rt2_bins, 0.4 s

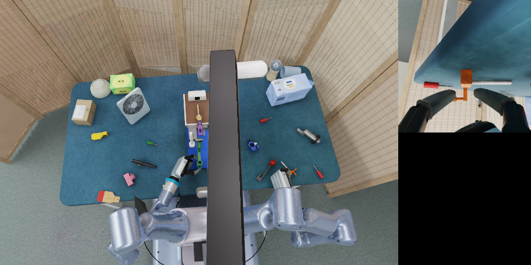R 187 -414 30, 36 -70 -61, 86 51 -8, 21, tips 3 76 130, 5 122 137, -7 87 84, -25 86 81, -44 91 80. L 269 0 67, 0 -98 -19, 100 0 3, 23, tips -1 70 135, 1 118 143, 11 83 87, 29 84 82, 48 90 80. Camera -38 22 1253, 37 -2 -93, -8 -100 -1

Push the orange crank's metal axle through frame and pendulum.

0 128 128 128 128 128 128 186 128 128 128 128 128 128 128 128 128 128 128 128 128 128 128 139 127 132 127 128 128 255 128 128 128 128 128 128 128 128 128 128 128 128 128 128 128
